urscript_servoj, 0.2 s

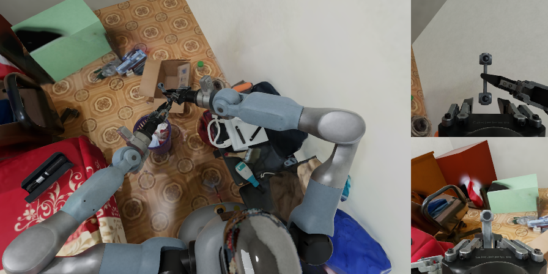R joints -115 -70 86 90 141 -4 2, 625 178 446, 51 76 -41, 71 -64 -30, 16. L joints 90 27 -46 -117 -148 -13 11, 587 174 422, 81 -56 -18, -31 -66 68, 43. Camera 116 87 1230, 34 -5 -94, -16 -99 0
servoj([-2.0149, -1.2301, 1.4953, 1.5708, 2.4546, -0.0712, 0.0367]) # right
rq_move(216) # right
servoj([1.5784, 0.4657, -0.8097, -2.0340, -2.5782, -0.2212, 0.1997]) # left
rq_move(150) # left

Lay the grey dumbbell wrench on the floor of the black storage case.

rq_move(255) # right
servoj([1.6083, 0.4881, -0.8339, -2.0214, -2.5936, -0.2324, 0.2021]) # left
rq_move(153) # left
